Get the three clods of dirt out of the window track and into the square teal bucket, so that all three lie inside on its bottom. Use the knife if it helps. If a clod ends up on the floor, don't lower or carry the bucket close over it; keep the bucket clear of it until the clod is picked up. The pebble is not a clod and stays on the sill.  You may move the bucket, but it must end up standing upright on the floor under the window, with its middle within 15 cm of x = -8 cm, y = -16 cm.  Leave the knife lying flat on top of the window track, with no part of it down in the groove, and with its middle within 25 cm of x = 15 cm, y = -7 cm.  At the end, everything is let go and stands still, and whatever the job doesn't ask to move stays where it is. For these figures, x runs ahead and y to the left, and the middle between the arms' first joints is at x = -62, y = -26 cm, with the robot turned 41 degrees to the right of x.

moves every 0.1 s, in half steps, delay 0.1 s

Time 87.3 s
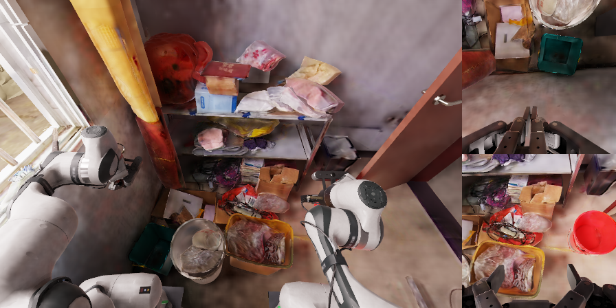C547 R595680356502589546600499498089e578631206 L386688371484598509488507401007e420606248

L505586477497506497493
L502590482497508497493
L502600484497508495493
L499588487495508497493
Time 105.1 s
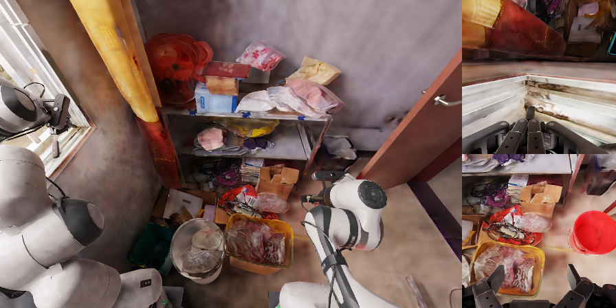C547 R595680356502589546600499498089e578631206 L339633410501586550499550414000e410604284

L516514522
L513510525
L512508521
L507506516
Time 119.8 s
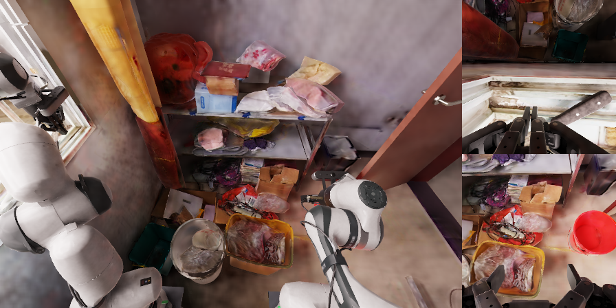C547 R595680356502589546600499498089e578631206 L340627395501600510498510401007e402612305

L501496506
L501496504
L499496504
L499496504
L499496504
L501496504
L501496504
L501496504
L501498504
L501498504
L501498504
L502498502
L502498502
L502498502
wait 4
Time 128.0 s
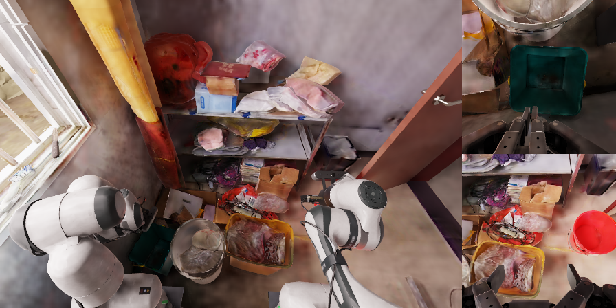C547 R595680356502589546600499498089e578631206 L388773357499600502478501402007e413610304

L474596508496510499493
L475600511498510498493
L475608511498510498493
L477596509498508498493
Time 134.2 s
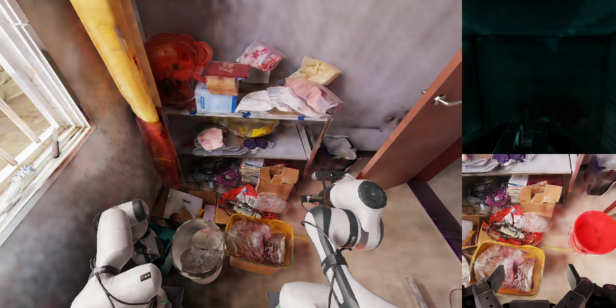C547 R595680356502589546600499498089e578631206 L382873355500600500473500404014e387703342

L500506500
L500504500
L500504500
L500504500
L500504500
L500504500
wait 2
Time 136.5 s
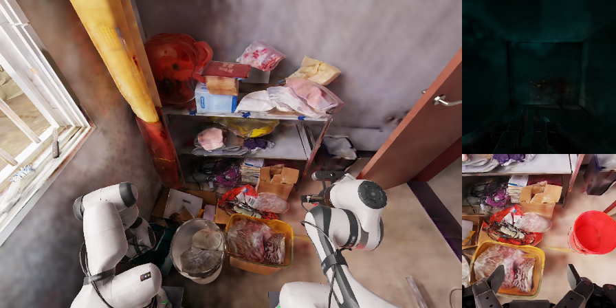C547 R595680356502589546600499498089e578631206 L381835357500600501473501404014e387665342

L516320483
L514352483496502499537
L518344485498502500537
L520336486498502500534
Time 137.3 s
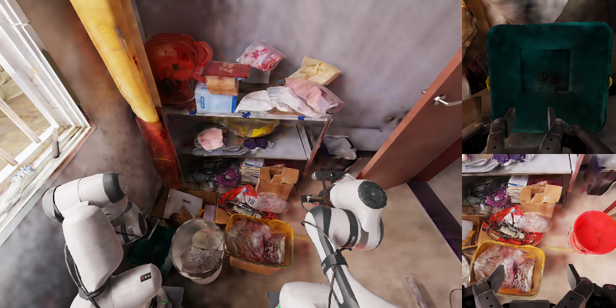C547 R595680356502589546600499498089e578631206 L381798359501600500472501404060e396630327

L518424483500500502529
L516454483500500500521
L515476481500500500512
L512484482
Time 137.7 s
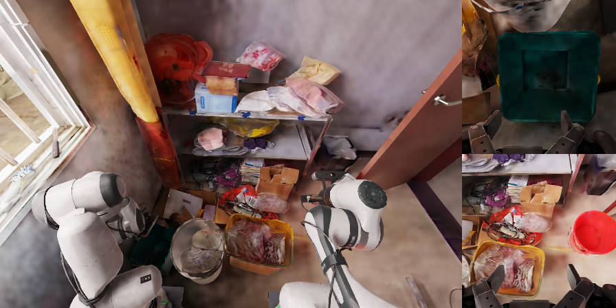C547 R595680356502589546600499498089e578631206 L382790359500600500473500404089e401622321

L509486486
L508484490
L508484492
L508484492
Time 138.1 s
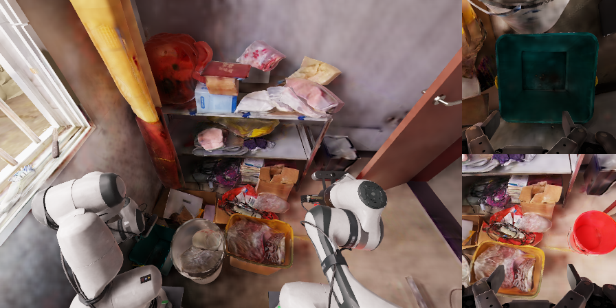C547 R595680356502589546600499498089e578631206 L383790358501600500473500404089e401622320

L508484492
L508484492
L508484493
L505486495
L504490499
L504494501
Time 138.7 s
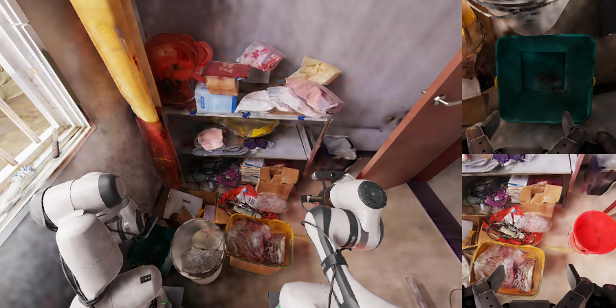C547 R595680356502589546600499498089e578631206 L383789357500600500473500404089e402621319

hold
hold
hold
hold
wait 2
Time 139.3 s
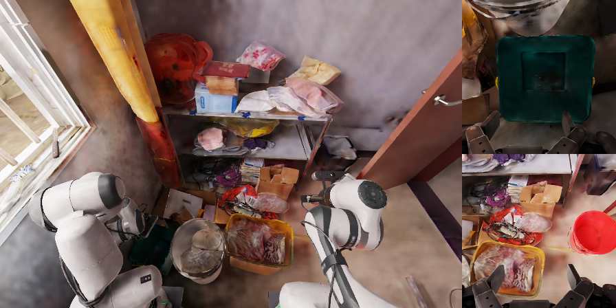C547 R595680356502589546600499498089e578631206 L384788357500600500473501404089e402620318

hold
hold
hold
hold
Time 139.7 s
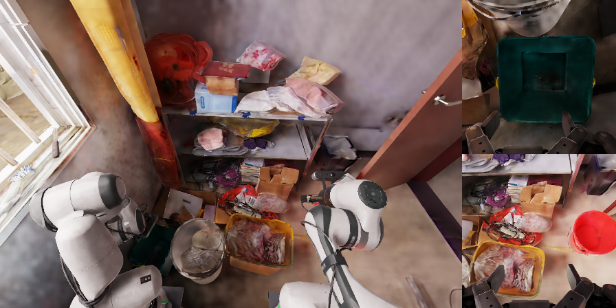C547 R595680356502589546600499498089e578631206 L384788357500600500473501404089e402620318

hold
hold
hold
hold
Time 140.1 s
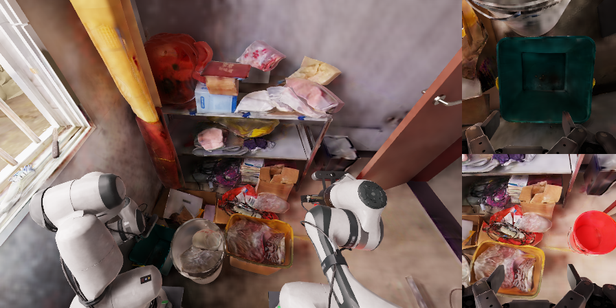C547 R595680356502589546600499498089e578631206 L384788357500600500473500404089e402620318

hold
hold
hold
hold
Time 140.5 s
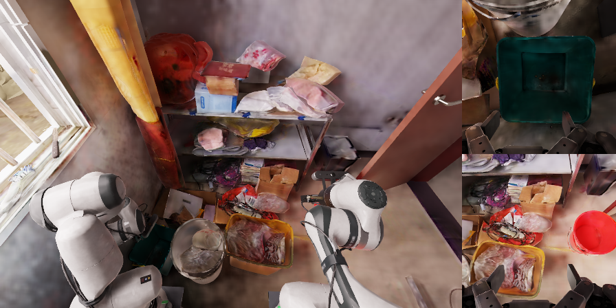C547 R595680356502589546600499498089e578631206 L384788357500600500473500404089e402620318

hold
hold
hold
hold
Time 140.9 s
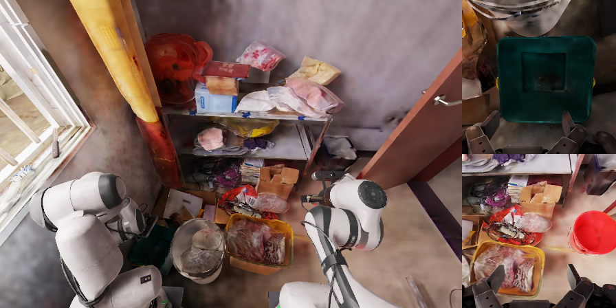C547 R595680356502589546600499498089e578631206 L384788357500600500473500404089e402620318

done
